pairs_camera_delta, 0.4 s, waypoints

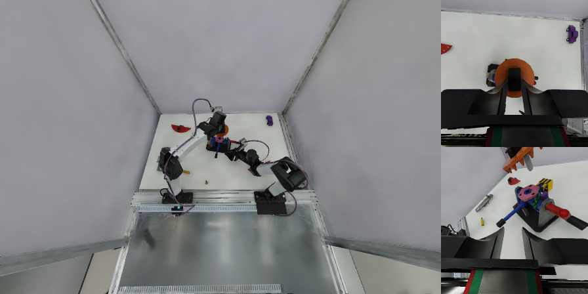R 55 35 951, -75 -48 44, 63 -35 69, 42. L 1 -126 916, 17 -35 92, 98 -3 -20, 29. Camera 970, -2 -49 -87

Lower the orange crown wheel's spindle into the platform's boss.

R: position x=+0 y=-1 z=+0 rotation rx=+0.2 ry=+0.0 rz=+0.2 grip=-1 | L: position x=-11 y=+21 z=+27 rotation rx=-3.5 ry=-8.5 rz=+5.4 grip=-29
